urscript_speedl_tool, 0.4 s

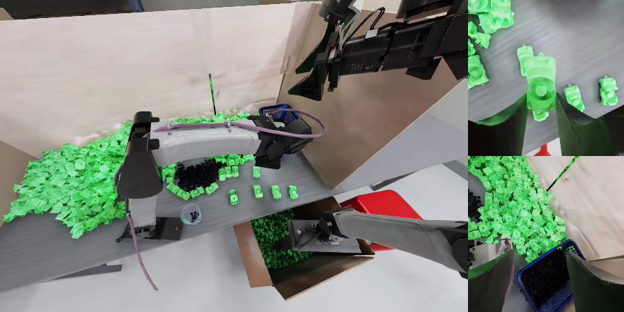R 154 147 353, -77 33 54, 37 -46 81, 60. L 118 428 292, 17 80 57, 97 -4 -23, 31. Camera 569, -1 79 61, 100 2 0

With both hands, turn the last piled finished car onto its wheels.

speedl(in_tool([0.009, 0.016, -0.012, 0.06, -0.13, 0.15]), a=5) # right
rq_move(77) # right
speedl(in_tool([-0.014, 0.068, 0.098, 0.20, 0.06, -0.21]), a=5) # left
rq_move(255) # left
